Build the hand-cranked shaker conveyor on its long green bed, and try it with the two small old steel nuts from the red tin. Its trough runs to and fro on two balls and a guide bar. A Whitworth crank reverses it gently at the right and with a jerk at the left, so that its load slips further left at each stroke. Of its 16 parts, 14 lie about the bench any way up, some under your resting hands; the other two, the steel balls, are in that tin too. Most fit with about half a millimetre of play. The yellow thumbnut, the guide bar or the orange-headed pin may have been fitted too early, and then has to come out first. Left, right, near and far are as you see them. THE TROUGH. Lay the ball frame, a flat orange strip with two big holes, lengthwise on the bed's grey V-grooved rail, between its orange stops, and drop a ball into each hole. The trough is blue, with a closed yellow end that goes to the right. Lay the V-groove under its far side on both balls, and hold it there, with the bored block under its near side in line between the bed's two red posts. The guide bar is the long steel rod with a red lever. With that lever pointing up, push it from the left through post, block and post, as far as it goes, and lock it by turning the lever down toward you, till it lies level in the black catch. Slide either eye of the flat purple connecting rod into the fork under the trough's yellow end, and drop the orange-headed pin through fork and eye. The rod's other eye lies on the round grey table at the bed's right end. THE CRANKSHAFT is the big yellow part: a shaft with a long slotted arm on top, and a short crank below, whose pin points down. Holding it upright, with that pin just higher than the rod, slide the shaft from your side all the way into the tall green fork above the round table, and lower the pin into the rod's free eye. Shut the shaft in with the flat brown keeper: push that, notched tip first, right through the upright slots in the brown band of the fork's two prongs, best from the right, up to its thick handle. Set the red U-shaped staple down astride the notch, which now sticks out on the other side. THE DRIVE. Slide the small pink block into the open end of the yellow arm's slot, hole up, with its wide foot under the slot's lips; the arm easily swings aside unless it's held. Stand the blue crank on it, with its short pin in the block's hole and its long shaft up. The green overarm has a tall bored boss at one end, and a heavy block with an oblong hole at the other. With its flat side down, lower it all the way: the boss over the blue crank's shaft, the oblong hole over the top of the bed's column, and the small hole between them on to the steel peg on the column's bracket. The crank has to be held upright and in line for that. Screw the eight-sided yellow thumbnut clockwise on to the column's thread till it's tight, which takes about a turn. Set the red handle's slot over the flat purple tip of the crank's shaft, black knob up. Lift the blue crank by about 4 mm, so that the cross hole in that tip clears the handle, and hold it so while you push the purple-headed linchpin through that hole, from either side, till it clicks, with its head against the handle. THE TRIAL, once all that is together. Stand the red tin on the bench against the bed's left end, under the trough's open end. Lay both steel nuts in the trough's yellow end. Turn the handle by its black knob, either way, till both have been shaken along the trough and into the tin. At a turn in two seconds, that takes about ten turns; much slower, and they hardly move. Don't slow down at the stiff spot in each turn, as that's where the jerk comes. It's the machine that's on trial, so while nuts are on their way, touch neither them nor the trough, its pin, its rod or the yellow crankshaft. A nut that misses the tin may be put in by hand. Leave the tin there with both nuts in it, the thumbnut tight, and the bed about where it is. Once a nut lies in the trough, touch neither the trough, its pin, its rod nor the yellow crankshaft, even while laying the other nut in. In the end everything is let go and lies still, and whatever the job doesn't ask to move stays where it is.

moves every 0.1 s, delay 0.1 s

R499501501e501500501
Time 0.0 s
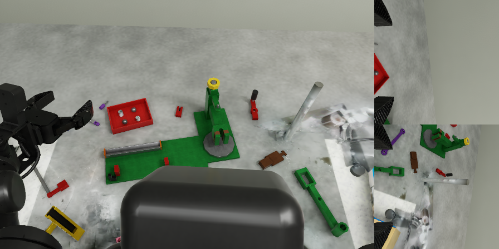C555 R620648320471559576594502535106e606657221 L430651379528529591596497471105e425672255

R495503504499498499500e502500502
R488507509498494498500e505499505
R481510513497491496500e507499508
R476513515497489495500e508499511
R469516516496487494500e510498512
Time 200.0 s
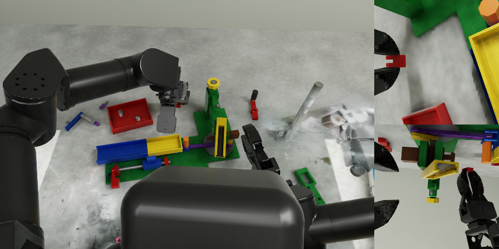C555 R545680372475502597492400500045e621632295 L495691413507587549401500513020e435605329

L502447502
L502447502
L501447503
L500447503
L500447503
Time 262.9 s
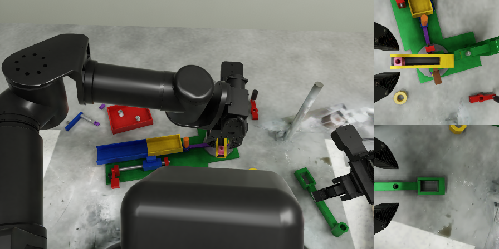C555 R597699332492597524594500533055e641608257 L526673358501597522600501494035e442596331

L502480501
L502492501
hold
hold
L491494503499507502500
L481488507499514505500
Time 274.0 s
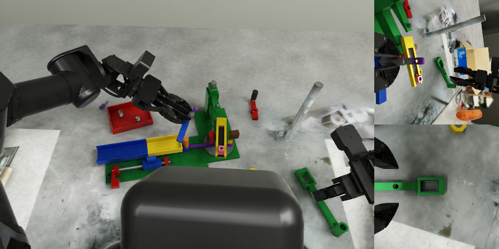C555 R597699332492597524594500533055e641608257 L507672377585548479473505404014e415609321

L536490489495500488490
L535492490495500489490
L521494493497501493490
L517497495498500494490
L518497497497499493490
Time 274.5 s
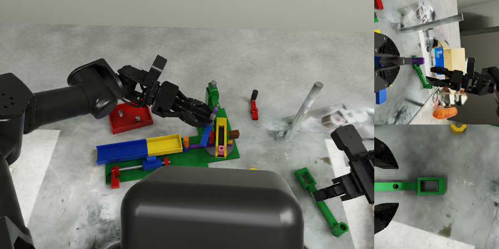C555 R597699332492597524594500533055e641608257 L521668372592531476474503404014e420615323

L520498494497500493490
L516498495498500495490
L512497498498500496490
L510500498498500496490
L508503499499500497490
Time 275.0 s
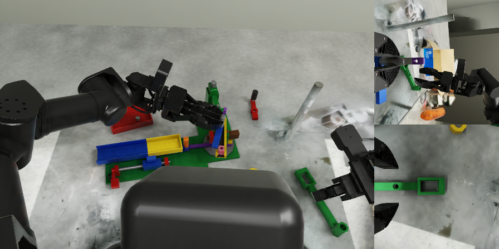C555 R597699332492597524594500533055e641608257 L528667370594522475474501404014e422619323

L507505499499500497490
L507503499499500496490
L506505498498500497490
L505504499
L504501500
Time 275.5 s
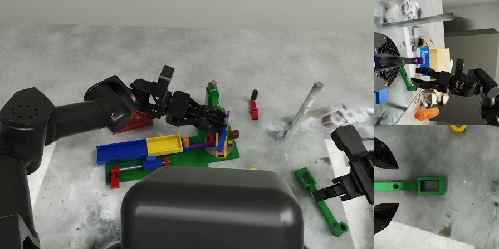C555 R597699332492597524594500533055e641608257 L531670369595518474473500404014e425624323

L502498501
L501498501
L501499501
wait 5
L500503500500500499490
L500506500
L500507500
L500506500
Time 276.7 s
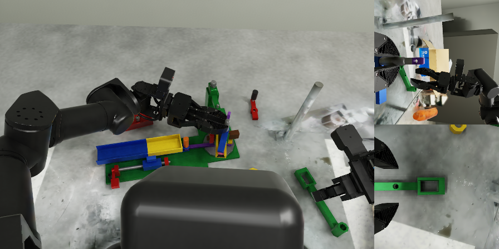C555 R597699332492597524594500533055e641608257 L531671369595516474474500404014e427626323

L500507500
L500507500
L500507500
L500507500
L500508499
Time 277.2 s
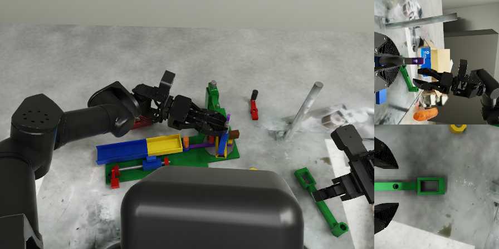C555 R597699332492597524594500533055e641608257 L531674369595516474474500404014e428627323

L499505499
hold
hold
hold
R499505504500500500478
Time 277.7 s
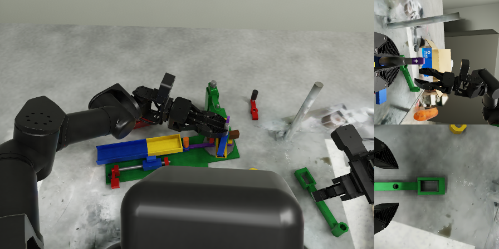C555 R597699332492597524594500533055e641607258 L531675369595516474474500404014e429629323

R497510507500500500478
R499513506500500499483
R500511504499500499494
R499512503
R499514504
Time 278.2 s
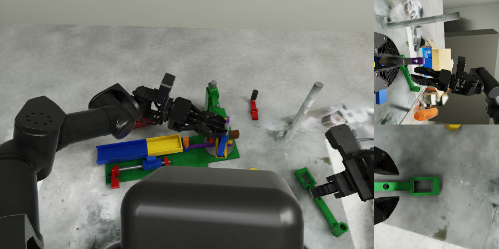C555 R596703336492597525594500533034e640601264 L531675369595516474474500404014e429629323

R500516503
R501512502
R500512501e498499509
R499513502e497500510
R500509501500500500473
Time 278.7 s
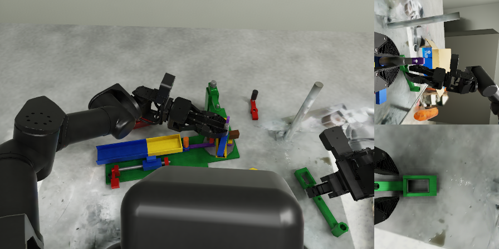C555 R595709338492597524594500533034e639597270 L531675369595516474474500404014e429629323

R501504500500499500472
R500501501500500500479
R500500500500500500491
R501500500500500500491
R501500500500500500491
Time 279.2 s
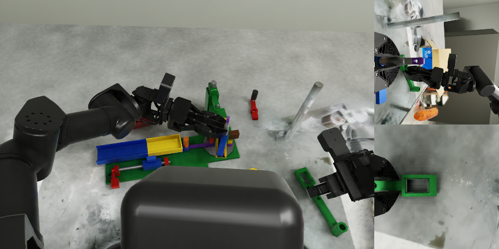C555 R595711338492597524594500533016e639597271 L531675369595516474474500404014e429629323

R501491500
R501482500
R498467504
R497456506
R497450508
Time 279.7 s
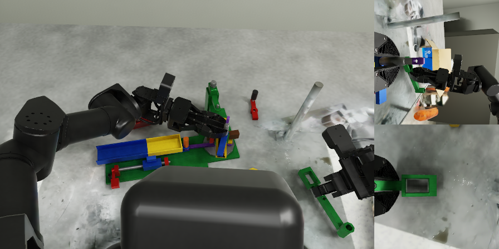C555 R596701336492597522594500533016e640598267 L531675369595516474474500404014e429629323

R497448509
R498447509
R499447508
R500448508
R500449507
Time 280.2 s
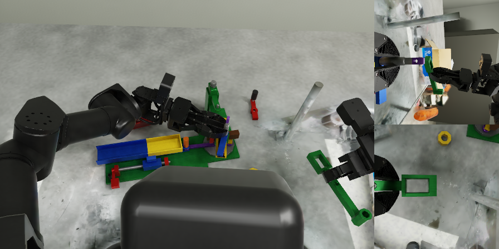C555 R595679336492597522594501533016e640598263 L531675369595516474474500404014e429629323

R501449507
R502449507
R502452506
R501455506
R501472505
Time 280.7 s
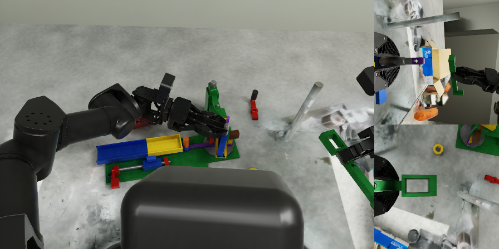C555 R595656337491597523594501533016e640591264 L531675369595516474474500404014e429629323

R501489504
R500498501
R499498501
R499497501
R499497501
R500498501
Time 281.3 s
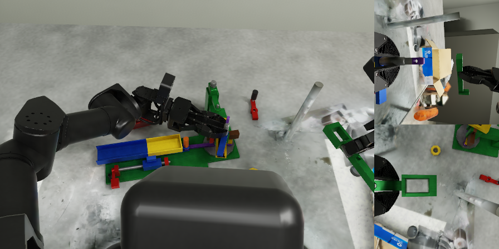C555 R596651338492597524594500533016e639588265 L531675369595516474474500404014e429629323

R500499501
hold
R502498504500501499490e499496502
R508494512501503496490e497490507
R515488524502505493490e493481514
R518482536503507491490e488474522
R515477548504507489490e482471532
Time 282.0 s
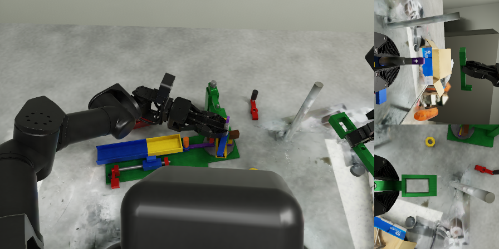C555 R600647345500596526596493528016e636583270 L531675369595516474474500404014e429629323

R505474557505506489490e475471542
R488476565506505490490e468476551
R468481569506503492490e460484558
R446491568505500496490e453495563
R427503563503498500490e447507563
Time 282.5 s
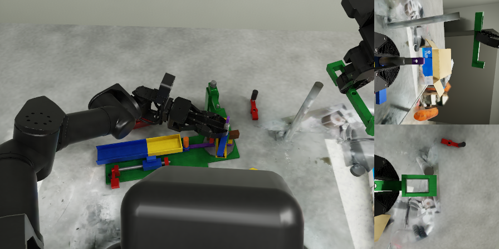C555 R592634380519591536595473518016e619573295 L531675369595516474474500404014e429629323

R413516554501498504490e443520560
R403528541498499508490e442530554
R401537526496499511490e443537545
R406541513493500512490e447540535
R417540503492501512490e452539525
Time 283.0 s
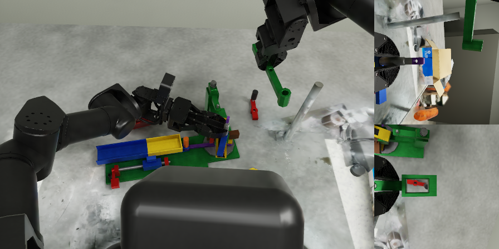C555 R551644399508593536597484520016e595582319 L531675369595516474474500404014e429629323

R430536496492501511490e461535517
R449529492493501509490e471527510
R470519494495501505490e483517505
R490508498497501502490e492507502
R498502500
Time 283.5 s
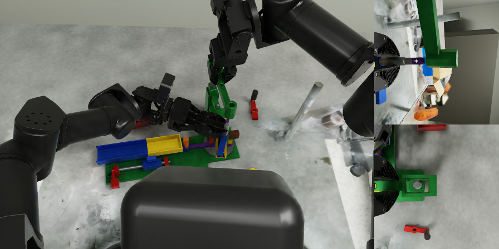C555 R524658398495596526598500520016e580595327 L531675369595516474474500404014e429629323

hold
hold
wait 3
R499504498
R499506497500500501490
R500508498
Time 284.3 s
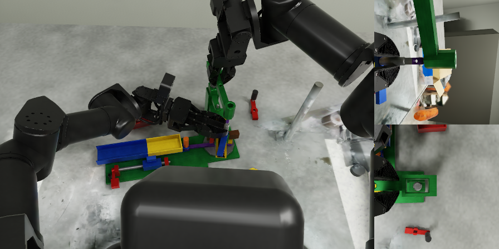C555 R524659398494597525598501519016e579596327 L531675369595516474474500404014e429629323

R501508500
R500505500
R500505499
R500506500
R500506500e502496499
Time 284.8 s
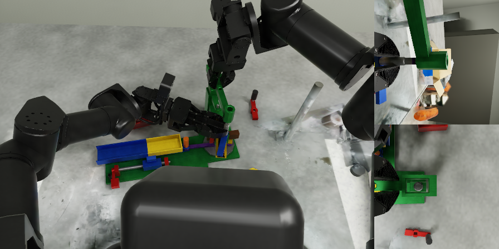C555 R524662398494597525598501519016e580598327 L531675369595516474474500404014e429629323

R500505500e502496499
R502503500
R501504500
R501505500
R501505500
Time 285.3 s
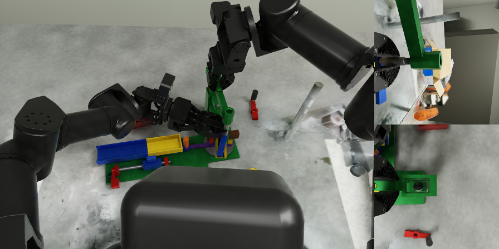C555 R524664398494597525598501519016e581597327 L531675369595516474473500404014e429629323

R501504500
R501504500
R501504500
R501504500
R501504500
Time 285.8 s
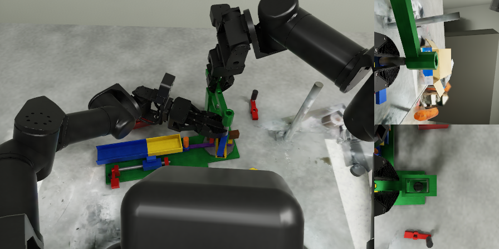C555 R524666398494597525598501519016e581598327 L531675369595516474474500404014e429629323

R501503500
R501502500
R501503500
R501504500
R500504499
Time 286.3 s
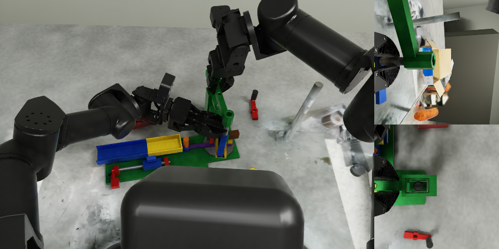C555 R524667398494597525598501519016e581599327 L531675369595516474474500404014e429629323

R500503500
R500503500
R501503500
R500502500
hold
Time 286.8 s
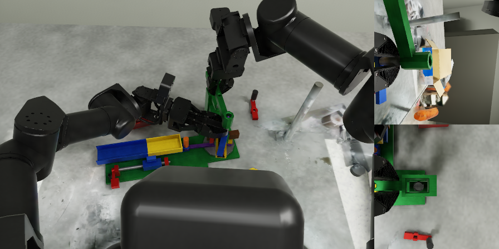C555 R524668398494597525598501519016e581599327 L531675369595516474474500404014e429629323

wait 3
L500500500500500500514
L500500500500500500514
L500500500500500500512
L500500500500500500505
hold
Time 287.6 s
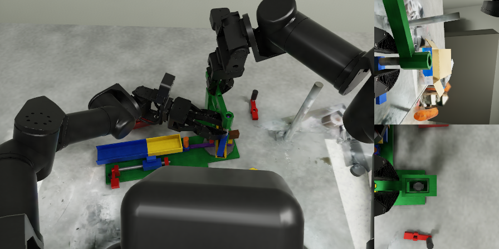C555 R524668398494597525598501519016e581599327 L531675369595516474474500404026e428628323

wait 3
L492498502
L483497503
L475494506
L475492507
L478492507
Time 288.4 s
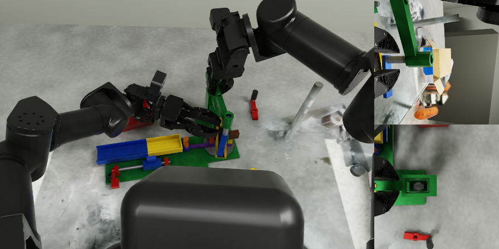C555 R524668398494597525598501519016e581599327 L524674370595516474473500404026e426628322

L487496504
L489496503
L489495503
L489494504
L492496503
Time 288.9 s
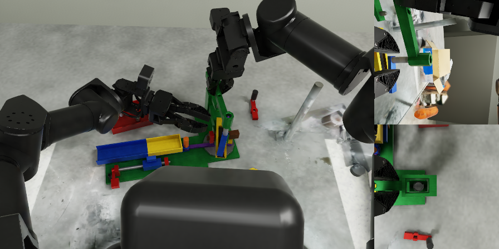C555 R524668398494597525598501519016e581599327 L517671372595516474473500404026e423626321

L492497502
L492497502
L492497502
L493496502
L496498502
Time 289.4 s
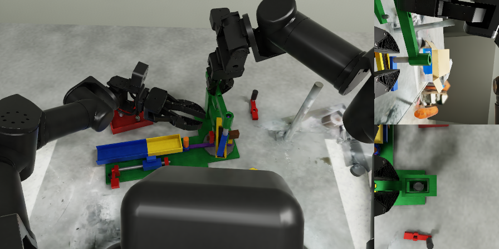C555 R524668398494597525598501519016e581599327 L514670373595516474473500404026e421625321

L498499501
hold
hold
R500504501
R500507501
R501506501
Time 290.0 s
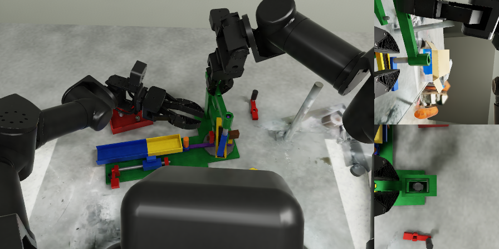C555 R524669398494597525598501519016e581600327 L513669374595516474474500404026e421625321

R501505501
R501506501
R501506500
R501506500
R501505500
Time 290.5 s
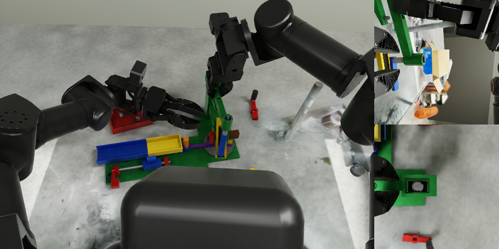C555 R524672398494597525598501519016e581601327 L513669374595516474474500404026e421625321

R501505500
R501505499
R500505499
R500504500
R500504500
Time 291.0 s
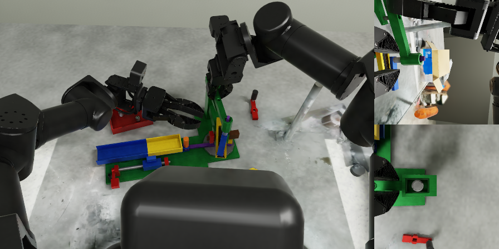C555 R524674398494596526598501519016e581602327 L513669374595516474474500404026e421625321

R500504500
R500504499
R500504499
R500502499
R500502499
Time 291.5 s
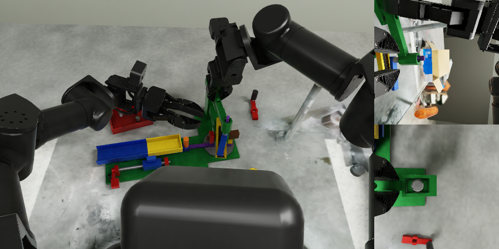C555 R524675398494596526598501519016e581603327 L513669374595516474474500404026e421625321

R500503499
R500504499
R500504499
R500504499
R500503499
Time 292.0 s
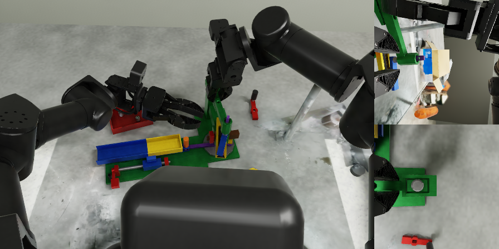C555 R524676398494596526598501519016e581603327 L513669374595516474474500404026e421625321

R500504499
R500504499
R500503499
R500503499
R500503499
R500503499
R500503499
R500503499
R500503499
R500503499
R500500500
R500496500
R500494500502500501490
R500493500504500502490
R500494500503500502490
R500498499
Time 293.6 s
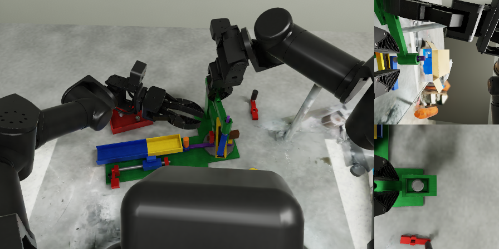C555 R524675398492595529598502519016e584603326 L513669374595516474474500404026e421625321

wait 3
R500500500
R500501500
R500502500
R500503500
R500504500
R500504499
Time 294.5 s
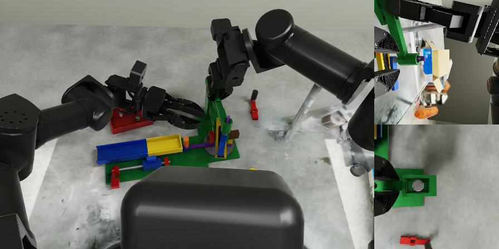C555 R524675398492595529598502519016e585604326 L513669374595516474474500404026e421625321

R500503499
R500504499
R500504499
R500504499
R500504499
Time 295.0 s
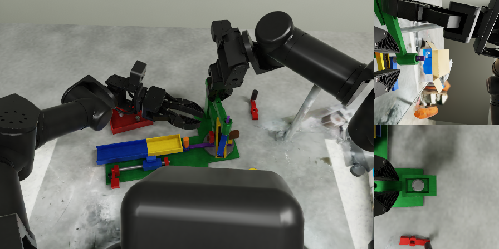C555 R524676398492595529598502519016e585604326 L513669374595516474474500404026e421625321

R500504499
R500503499
R500502499
R500502499
R500502499
R500502499
R500502499
R500502499
R500502499500500499520
R500502499500500499520
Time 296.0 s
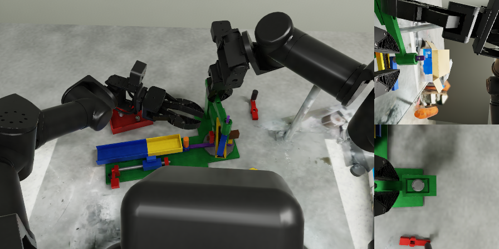C555 R524677398492595529598502519017e585604326 L513669374595516474474500404026e421625321

R501501500500500500517
R501499501500500500507
R501499501
R501499502
R501499501
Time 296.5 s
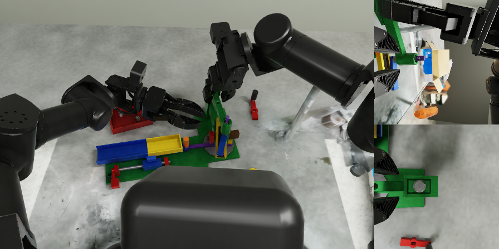C555 R524677398492595529598502519035e585605326 L513669374595516474474500404026e421625321

hold
R501487498
R502476495
R501463496
R501457496
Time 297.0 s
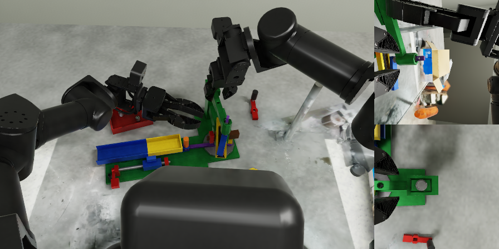C555 R525671396493596528598502519035e586602326 L513669374595516474474500404026e421625321

R500453499
R500455501
R500473502
R500490502
hold
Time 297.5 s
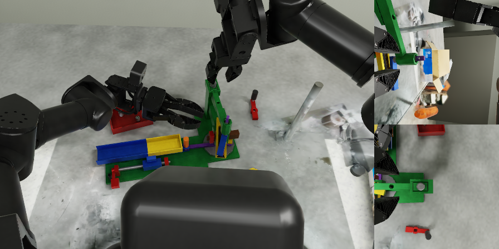C555 R525654396492595529598502519035e588594325 L513669374595516474474500404026e421625321

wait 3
R503502498500500501500e506503499
R513505494499500503500e517508496
R528510488497500504500e531516491
R543514483496499505500e543522485
R554516478497499506500e552525476
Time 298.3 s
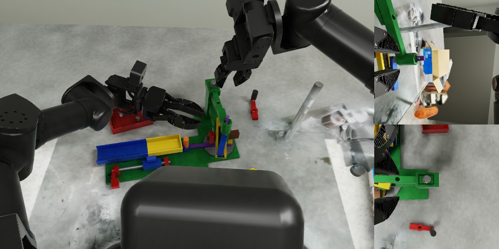C555 R533656393489596527598506520035e595598322 L513669374595516474474500404026e421625321

R564516473498500505500e558526467
R571514468e558524459
R574512465501501500500e554519453
R574509463503501498500e550513449
R568506462503501496500e541507450
